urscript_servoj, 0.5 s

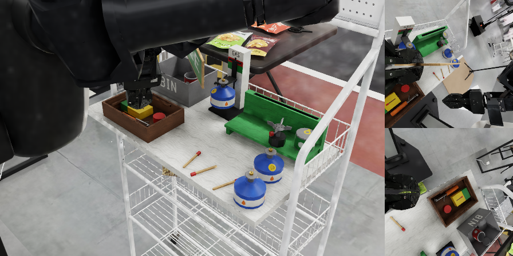R joints 65 -128 -57 -151 -121 29 -44, 249 -33 202, 26 42 -87, 85 -53 0, 1. L joints -75 41 -61 -92 27 16 -84, 452 27 343, -24 -69 -68, -85 49 -20, 5. Camera -295 -693 720, 61 55 -57, 67 -75 0
servoj([1.1365, -2.2410, -0.9916, -2.6279, -2.1138, 0.5023, -0.7613]) # right
rq_move(251) # right
servoj([-1.3123, 0.7153, -1.0600, -1.6130, 0.4672, 0.2707, -1.4637]) # left
rq_move(241) # left

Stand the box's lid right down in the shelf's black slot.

servoj([0.8857, -2.1805, -1.0946, -2.6421, -2.3232, 0.7146, -0.6880]) # right
rq_move(185) # right
servoj([-1.1437, 0.8335, -1.0461, -1.9147, 0.5337, 0.3897, -1.1980]) # left
rq_move(255) # left
